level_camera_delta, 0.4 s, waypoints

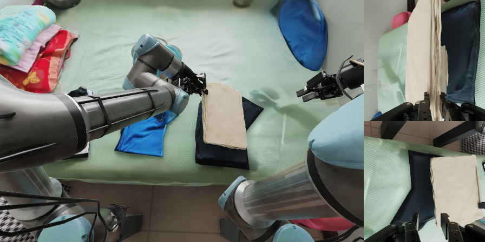R 433 499 364, -56 82 6, -82 -57 9, 40. L 90 586 447, 68 73 -5, -73 68 5, 18. Camera 799, 0 88 47, 100 0 0

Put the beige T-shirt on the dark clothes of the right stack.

R502499500500500500501 L545592496499500481482
